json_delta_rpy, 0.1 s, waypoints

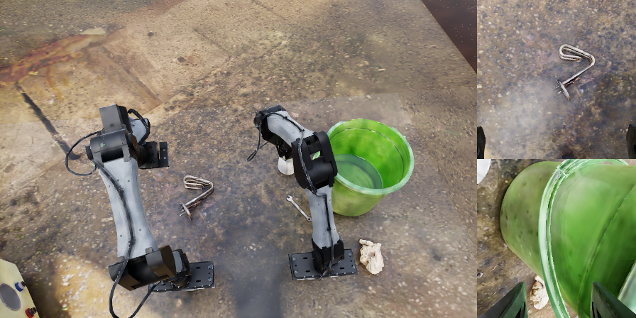R 388 -225 271, 1 -72 -70, 16 -69 71, 45. L 270 277 483, 44 1 -90, 2 -100 0, 98. Camera -161 39 1161, 51 -2 -86, -8 -100 -2

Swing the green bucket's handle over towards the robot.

{"right": {"position": {"x": 1.4, "y": -8.1, "z": -24.0}, "rotation": {"roll": -5.5, "pitch": 1.9, "yaw": -0.5}}, "left": {"position": {"x": 0.0, "y": 0.0, "z": 0.1}}}
